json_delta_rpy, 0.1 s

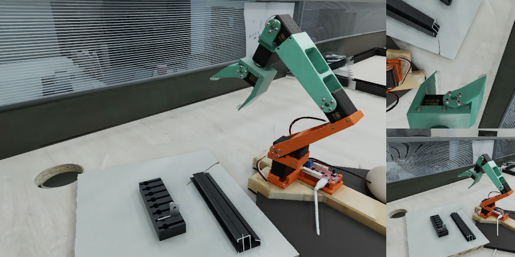R 83 -40 159, 36 -25 -90, 79 -43 43, 54. Camera 53 400 298, 21 -88 -42, -97 -23 -1

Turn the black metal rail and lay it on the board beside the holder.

{"arm": {"position": {"x": 6.7, "y": 18.9, "z": -14.4}, "rotation": {"roll": 2.1, "pitch": 3.0, "yaw": 8.7}, "grip": 0.64}}
